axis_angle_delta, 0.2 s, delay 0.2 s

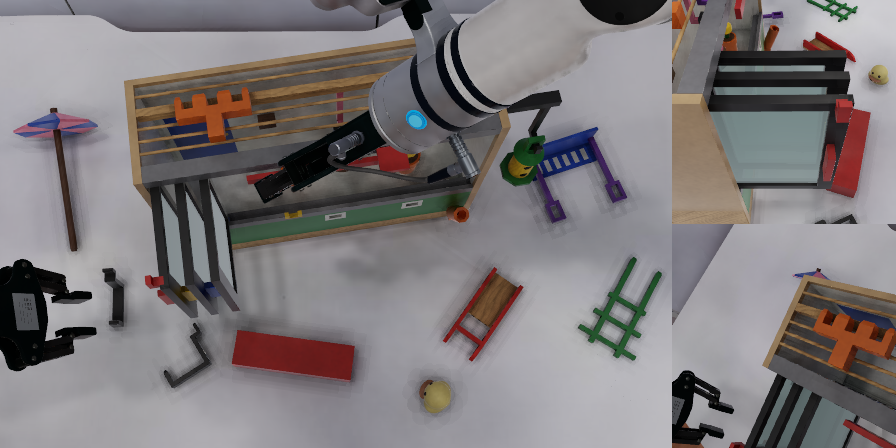R 374 42 292, -3 61 -79, 56 -65 -52, 33. L 283 240 191, 13 -56 -82, -98 -19 -3, 26. Camera 156 4 868, 30 0 -96, -1 -100 0

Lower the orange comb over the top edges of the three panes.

right position: 2.2 2.1 1.0; rotation: -0.65 0.34 -0.68 16.2; gripper: 2.8
left position: 0.0 0.0 0.0; rotation: 0.01 -0.88 -0.47 0.1; gripper: 2.6
